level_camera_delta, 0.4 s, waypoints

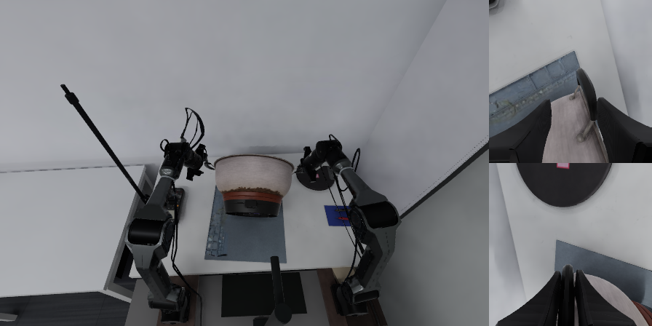R 231 713 574, -15 92 36, 6 37 -93, 12. L -189 671 565, 14 88 45, 33 -48 81, 42. Camera 891, -2 76 65, 100 2 0

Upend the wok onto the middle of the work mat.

R500501501502497499488 L486488501532520526499
